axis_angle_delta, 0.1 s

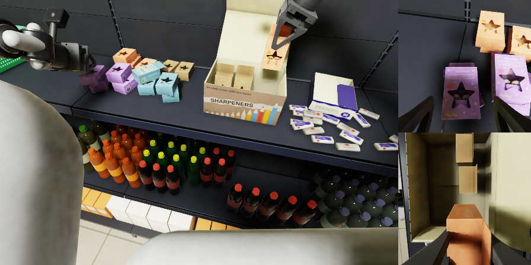R 565 -142 185, 10 34 -94, 95 -30 -1, 28. L 618 392 108, 80 -7 -59, -10 -100 -1, 63. Base. Camera 67 58 386, 69 -1 -73, -1 -100 0

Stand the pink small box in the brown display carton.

right position: 0.1 -0.1 -0.1; rotation: -0.55 -0.83 -0.07 0.8; gripper: 2.5
left position: 0.0 0.1 -0.2; rotation: 0.91 0.41 0.07 0.2; gripper: 6.4
base: 0.0 0.0 0.0
